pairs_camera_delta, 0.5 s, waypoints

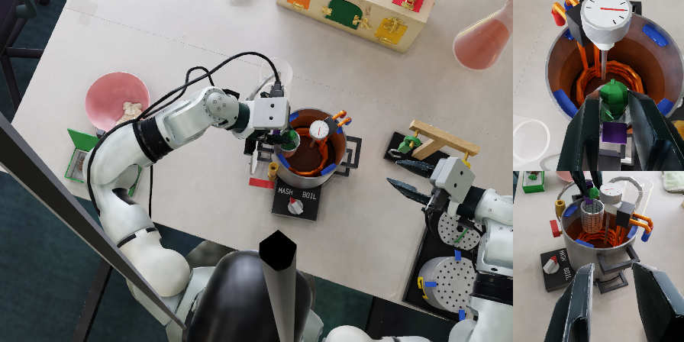R 232 4 739, -78 -37 50, 51 -84 17, 26. L 55 -65 808, 77 19 61, -10 98 -19, 19. Camera 936, 0 -20 -98

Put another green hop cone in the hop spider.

R: position x=-1 y=+0 z=+1 rotation rx=+0.1 ry=+0.0 rz=+0.0 grip=+1 | L: position x=+0 y=+4 z=+20 rotation rx=+0.0 ry=+0.4 rz=+0.4 grip=-12
